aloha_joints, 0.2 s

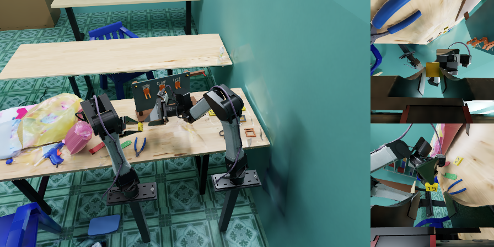R joints 32 109 52 45 -54 51, 285 132 154, 6 99 -12, 48 -13 -87, 69. L joints 25 103 60 -65 59 -33, 269 185 135, 22 -84 -49, 85 -7 52, 36. Camera -539 74 974, 69 -10 -72, -14 -99 0
[0.443, 1.789, 1.041, -1.136, 1.029, -0.576, 0.42, 0.563, 1.905, 0.911, 0.789, -0.939, 0.896, 0.79]

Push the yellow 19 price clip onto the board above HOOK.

[0.443, 1.789, 1.041, -1.136, 1.029, -0.576, 0.27, 0.672, 1.900, 0.906, 0.797, -0.692, 0.902, 0.80]
